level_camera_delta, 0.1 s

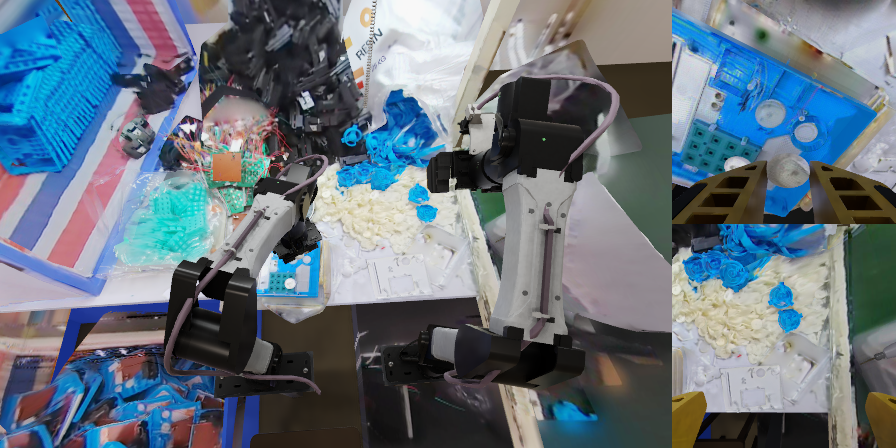R 232 546 378, -3 89 45, 100 2 5, 94. L -88 758 322, 1 100 1, 88 -1 48, 23. Camera 842, 0 89 46, 100 0 0

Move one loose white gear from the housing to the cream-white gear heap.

R500500500 L535493532502505499490
